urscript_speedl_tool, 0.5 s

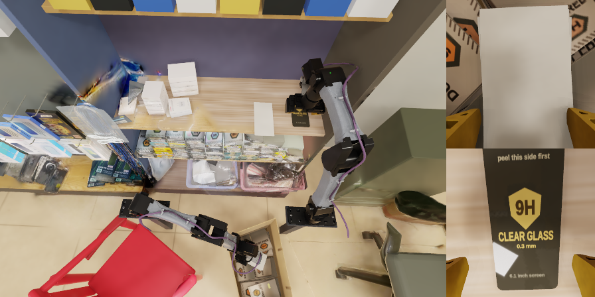R 322 727 550, 1 98 21, 100 0 -7, 88. L 143 1357 34, 41 89 -21, -43 -1 -90, 71. Camera 1464, 0 89 46, 100 0 0

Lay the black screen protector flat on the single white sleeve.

speedl(in_tool([0.000, 0.000, 0.000, 0.00, 0.00, 0.00]), a=5) # right
rq_move(13) # right
speedl(in_tool([-0.009, 0.000, 0.020, 0.00, 0.00, 0.00]), a=5) # left
rq_move(75) # left
